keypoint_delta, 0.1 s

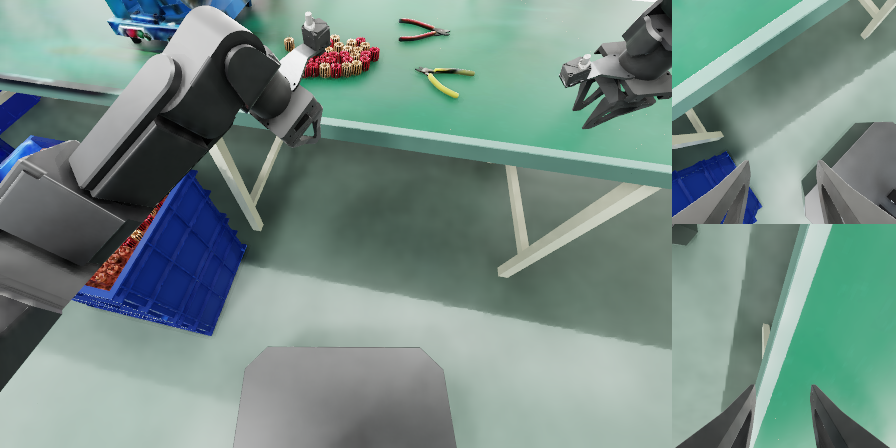R 426 304 389, 4 99 14, -8 -13 99, 38. L -50 292 340, 35 86 37, 69 3 -72, 47. Base. Camera 407, 0 87 50, 100 0 0

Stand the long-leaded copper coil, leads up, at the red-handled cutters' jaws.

R507503511505498493500505484 L514495499505501486503504496 B500500500
